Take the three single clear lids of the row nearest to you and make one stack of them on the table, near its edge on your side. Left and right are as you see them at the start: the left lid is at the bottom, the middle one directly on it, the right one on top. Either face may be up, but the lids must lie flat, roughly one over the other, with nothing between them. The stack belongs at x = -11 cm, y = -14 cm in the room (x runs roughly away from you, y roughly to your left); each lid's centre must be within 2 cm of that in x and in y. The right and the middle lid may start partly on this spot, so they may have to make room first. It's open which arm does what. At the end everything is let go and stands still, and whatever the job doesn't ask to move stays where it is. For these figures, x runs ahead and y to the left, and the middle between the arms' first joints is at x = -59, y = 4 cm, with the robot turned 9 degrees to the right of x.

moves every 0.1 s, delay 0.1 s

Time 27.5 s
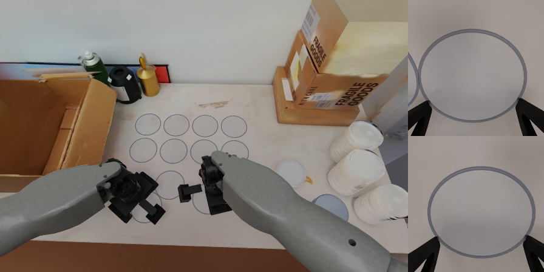C561 R510677295499600497477503597086e588603223 L451677291499600499441499419086e364602234

R525497500501500499500 L515489505
R529498498 L522490506
R530497498501499499500 L524493506
R532497497 L526495506
R534497496501499499500 L527496505
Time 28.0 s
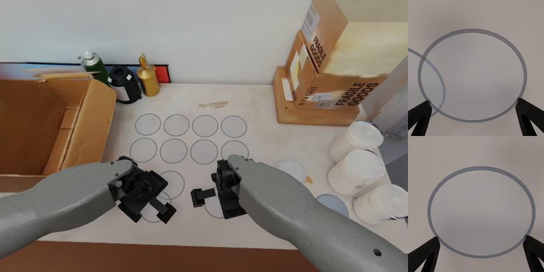C561 R521677292500600497475503597086e595601218 L461674291500600499441499419086e370603237

R536497496 L529496506
R537497495501499500500 L531495506
R536497496 L530495507500500500500
R536497495501499499500 L529495506
R534497496 L527495506
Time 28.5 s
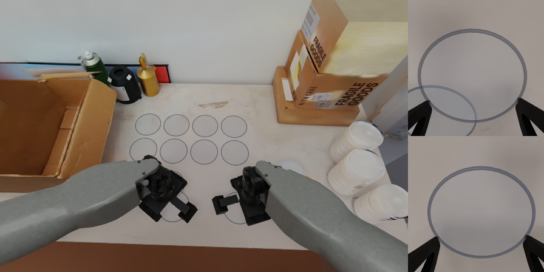C561 R535677288500600497472503596086e603596211 L475674292500600498441499419086e381605242

R531497496501499499500 L525495505e522496513
R529497497 L523496505e520494513
R527497497501499499500 L522494507
R525497498 L521495507
R523496499 L519495506
